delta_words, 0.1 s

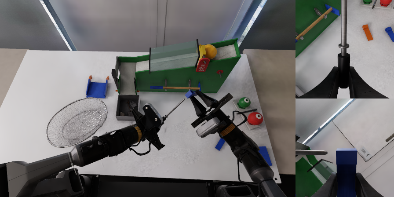R 151 529 280, -61 -13 78, 57 -76 32, 23. L 27 623 218, 59 64 49, 57 9 -82, 14. Camera 875, -2 89 46, 100 2 0

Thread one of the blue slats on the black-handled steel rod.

R left 2 up 1 near 2 ccw 1 close 11 L left 1 down 4 tipleft 1 close 14
